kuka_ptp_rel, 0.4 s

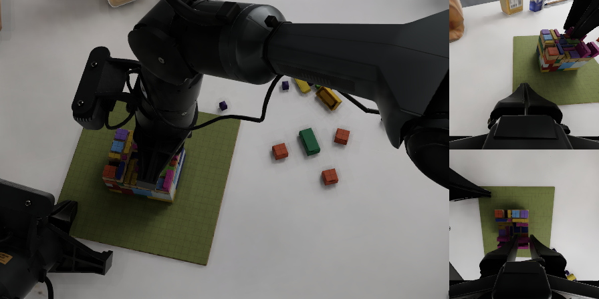R joints 57 120 -83 6 51 -25, 307 4 61, 6 15 -99, 88 -47 -2, 22. L joints -32 103 -15 1 -43 2, 271 132 13, 62 -40 -68, -54 -84 0, 0. Camera 8 -3 688, 39 -9 -92, -27 -96 -2

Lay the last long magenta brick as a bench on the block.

R: PTP_REL {A1 0.57, A2 0.08, A3 -0.34, A4 -0.13, A5 0.20, A6 0.68}
R: GRIP(12.4)
L: PTP_REL {A1 0.25, A2 0.17, A3 0.10, A4 0.28, A5 -0.27, A6 -0.04}
